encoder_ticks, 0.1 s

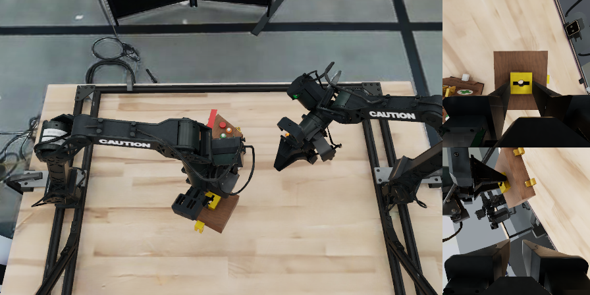R joints -33 86 49 -19 -69 -127, 23 -115 197, -69 66 -29, 0 -41 -91, 14. L joints 0 110 98 -68 15 25, -48 58 163, -27 -16 -95, -87 46 17, 36. Camera -309 19 1022, 42 1 -91, -1 -100 -1
1677,3027,2602,1830,1258,602,14,2052,3297,3157,1275,2218,2336,36

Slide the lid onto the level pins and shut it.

1677,3027,2602,1830,1258,602,14,2070,3289,3157,1267,2219,2331,0
